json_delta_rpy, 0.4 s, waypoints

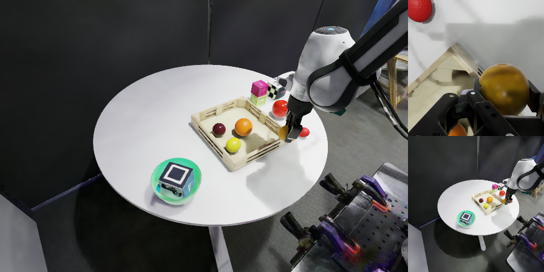R 459 -67 108, 1 -2 -100, -65 76 -2, 54. Camera 217 494 622, 56 -44 -70, -61 -79 1

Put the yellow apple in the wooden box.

{"arm": {"position": {"x": 99.6, "y": -7.1, "z": -37.4}, "rotation": {"roll": 1.0, "pitch": 0.6, "yaw": -9.8}, "grip": 0.16}}
